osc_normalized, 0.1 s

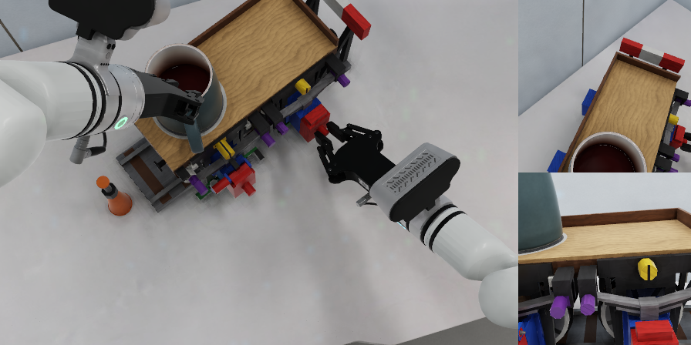R 444 -170 69, 84 34 -42, 37 -93 -1, 16. L 466 6 270, 30 -40 -86, -71 -70 8, 22. Camera 166 10 922, 28 -9 -96, -29 -96 0

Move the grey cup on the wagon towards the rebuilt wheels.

[0.010, -0.021, 0.001, 0.000, 0.000, 0.000, 0.52, 0.000, 0.000, 0.000, 0.000, 0.000, 0.000, 0.28]
